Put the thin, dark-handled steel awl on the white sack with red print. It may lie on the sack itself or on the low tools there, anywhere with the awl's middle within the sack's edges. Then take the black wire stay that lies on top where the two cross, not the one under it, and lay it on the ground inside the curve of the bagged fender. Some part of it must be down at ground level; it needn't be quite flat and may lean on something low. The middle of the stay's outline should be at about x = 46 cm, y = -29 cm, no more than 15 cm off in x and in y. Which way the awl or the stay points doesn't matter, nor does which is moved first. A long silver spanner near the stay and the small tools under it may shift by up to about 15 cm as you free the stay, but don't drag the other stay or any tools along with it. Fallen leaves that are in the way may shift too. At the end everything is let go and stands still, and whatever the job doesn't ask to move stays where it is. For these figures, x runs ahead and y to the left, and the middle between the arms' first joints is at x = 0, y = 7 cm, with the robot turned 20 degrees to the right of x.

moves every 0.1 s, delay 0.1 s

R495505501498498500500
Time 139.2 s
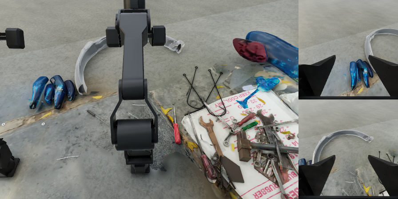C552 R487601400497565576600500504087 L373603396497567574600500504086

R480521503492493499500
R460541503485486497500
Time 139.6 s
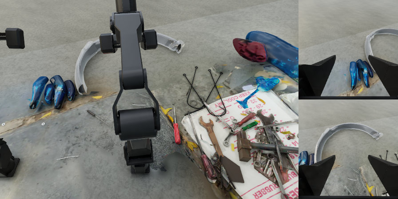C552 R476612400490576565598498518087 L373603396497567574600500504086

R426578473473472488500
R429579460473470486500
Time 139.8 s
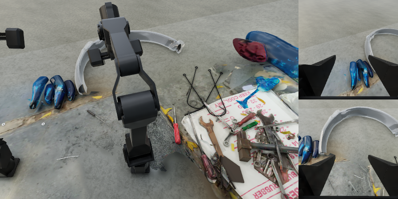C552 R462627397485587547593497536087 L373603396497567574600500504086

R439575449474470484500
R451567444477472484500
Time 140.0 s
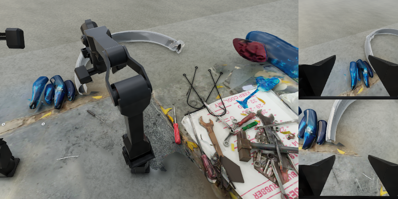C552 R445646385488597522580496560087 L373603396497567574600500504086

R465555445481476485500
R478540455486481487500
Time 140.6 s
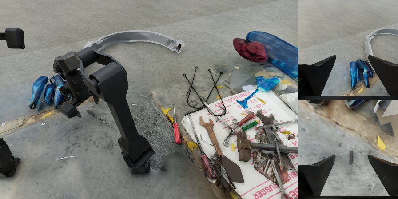C552 R435664366503600500559498581087 L373603396497567574600500504086

hold
hold
R501500500500500500460
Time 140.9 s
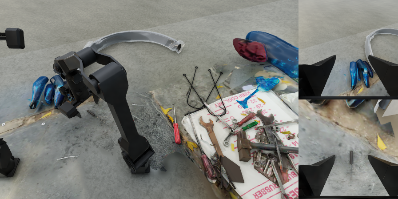C552 R435664366503600500559498581087 L373603396497567574600500504086

R502501499500500500460
R503502497500499500461
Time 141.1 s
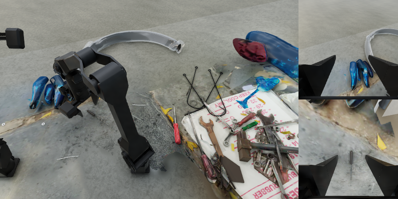C552 R436664366503600500559498581050 L373603396497567574600500504086

R504502497500499500482
R503502498
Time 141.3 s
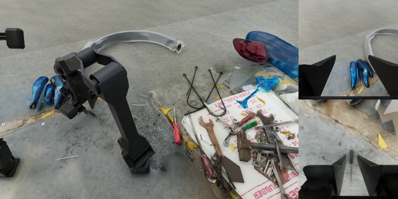C552 R436664365503600500559498581030 L373603396497567574600500504086

R504502498
R503502498
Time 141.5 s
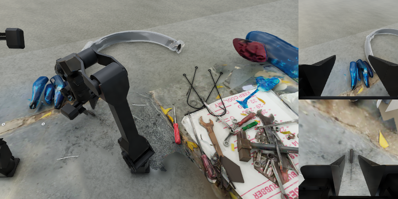C552 R437665365503600500558498581031 L373603396497567574600500504086

R503502498
R503502498
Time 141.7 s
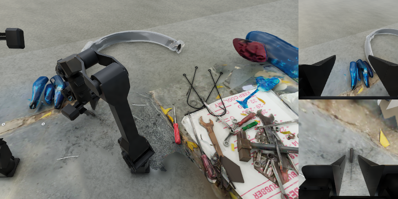C552 R438665364503600500558499581031 L373603396497567574600500504086

R503502498
R502503499
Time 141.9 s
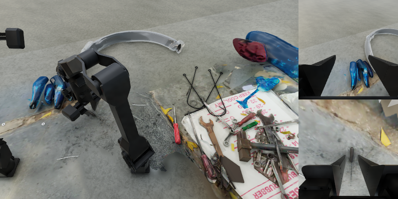C552 R438666364503600500558499581031 L373603396497567574600500504086

R501504500
R500504500
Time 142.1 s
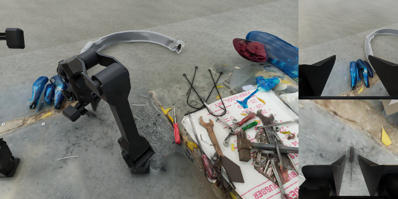C552 R438666364503600500558498581031 L373603396497567574600500504086

R500504500
R500505500
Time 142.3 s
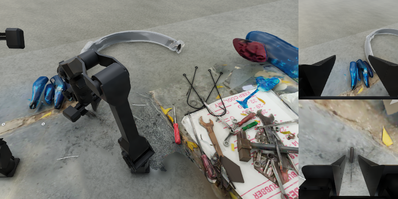C552 R438667364503600500558498581031 L373603396497567574600500504086

R500505500
R500500500
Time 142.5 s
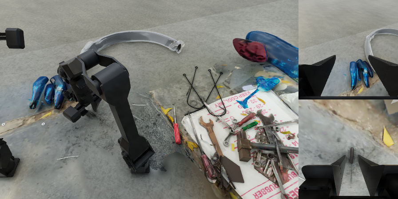C552 R438667364503600500558498581031 L373603396497567574600500504086

R500500500
hold
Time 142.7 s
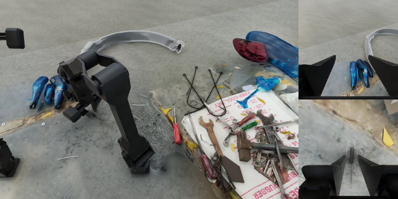C552 R438667364503600500558498581031 L373603396497567574600500504086

hold
R500500500500500500469
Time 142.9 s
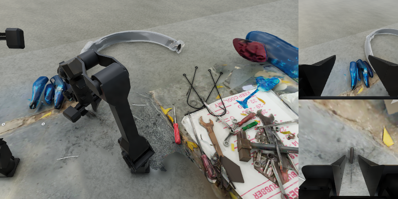C552 R438667364503600500558498581031 L373603396497567574600500504086

R500500500500500500469
R498496500501500501483
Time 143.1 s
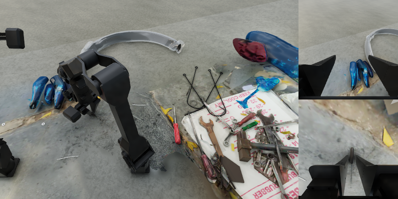C552 R438667364503600500558498581012 L373603396497567574600500504086

R499497500500500500494
R499498501500500500494
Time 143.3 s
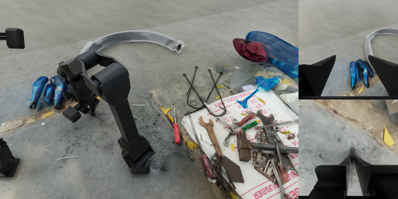C552 R438667363503600500558499581007 L373603396497567574600500504086

R500499500500500500494
hold
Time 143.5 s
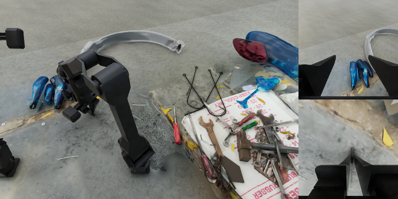C552 R438667364503600500558499581007 L373603396497567574600500504086

R500491500
R500480500
